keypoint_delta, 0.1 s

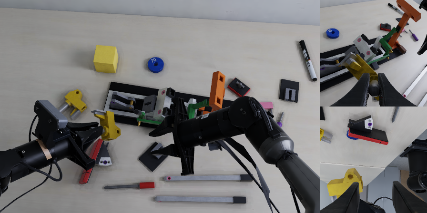R -6 739 240, -78 63 -3, 10 7 -99, 37. L -144 720 263, 70 46 54, 69 -26 -67, 11. Camera 951, 0 91 41, 100 0 0

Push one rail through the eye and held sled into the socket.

R538524484509513501510509491 L499499502489503510505497495
